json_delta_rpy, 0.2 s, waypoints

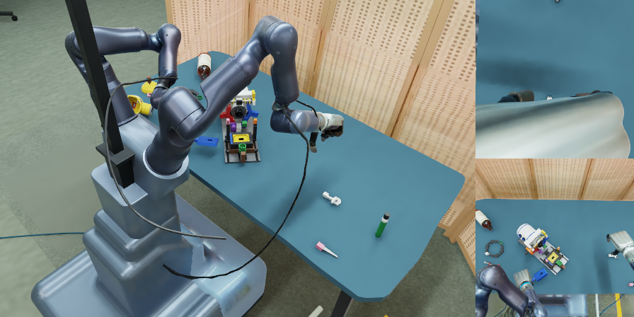R 432 -311 201, -3 17 -98, 98 19 0, 55, tips -13 84 129, -27 129 150, -30 77 98, -43 78 81, -58 81 72. L 257 126 66, -10 -28 -96, 80 55 -25, 16, tips -4 93 113, 16 108 145, 17 78 90, 32 83 76, 51 85 69. Camera -399 -758 994, 52 50 -69, 70 -71 1

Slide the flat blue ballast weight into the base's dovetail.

{"right": {"position": {"x": 0.0, "y": 0.1, "z": 0.0}, "rotation": {"roll": 0.0, "pitch": 0.0, "yaw": 0.1}, "grip": 0.63, "thumb": {"thumb_x": 0.2, "thumb_y": 0.7, "thumb_z": -0.8}, "index": {"index_x": 0.0, "index_y": -0.3, "index_z": 0.0}, "ring": {"ring_x": -0.1, "ring_y": 0.0, "ring_z": 0.2}}, "left": {"position": {"x": -1.1, "y": -1.9, "z": -4.8}, "rotation": {"roll": 3.4, "pitch": -3.8, "yaw": 7.5}, "grip": 0.00, "thumb": {"thumb_x": 0.0, "thumb_y": 0.0, "thumb_z": 0.1}, "index": {"index_x": 0.0, "index_y": -0.1, "index_z": 0.0}}}
